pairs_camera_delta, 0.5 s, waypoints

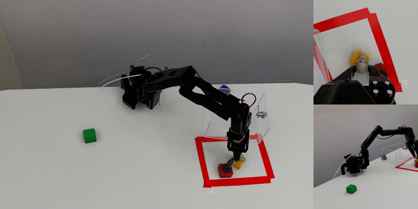R 207 135 776, 14 71 69, -25 70 -66, 19. Camera 730, 6 -60 -79

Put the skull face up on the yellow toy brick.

position x=+2 y=-3 z=+3 rotation rx=+0.1 ry=-0.5 rz=-0.4 grip=-14
